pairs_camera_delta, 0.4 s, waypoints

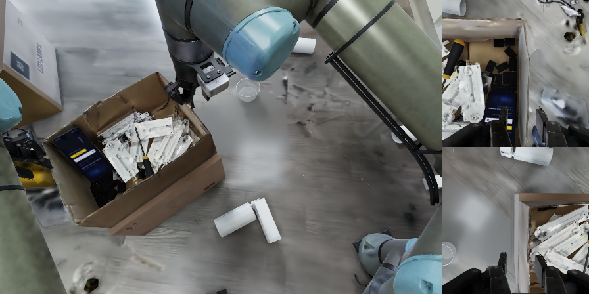R -56 -118 515, -4 32 95, -82 54 -21, 38. L -411 47 472, 7 38 92, -81 56 -17, 38. Camera 862, -8 -38 -92

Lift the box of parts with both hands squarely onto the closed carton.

done
